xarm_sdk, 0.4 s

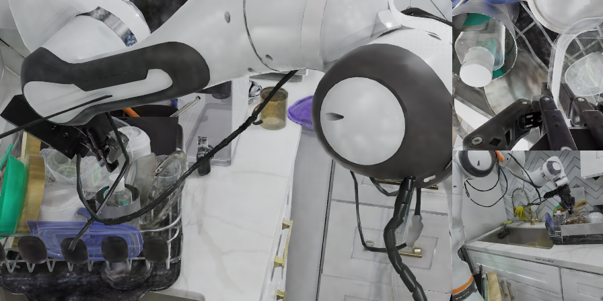R 677 64 174, 13 -25 -96, 97 22 7, 15. Camera -69 412 689, 66 -53 -53, -63 -78 0
arm.set_servo_cartesian([677.1, 64.0, 173.7, 175.8, 16.0, 101.6])
arm.set_gripper_position(151)

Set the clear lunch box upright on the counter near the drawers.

arm.set_servo_cartesian([675.5, 59.6, 171.4, 174.7, 16.1, 101.5])
arm.set_gripper_position(0)
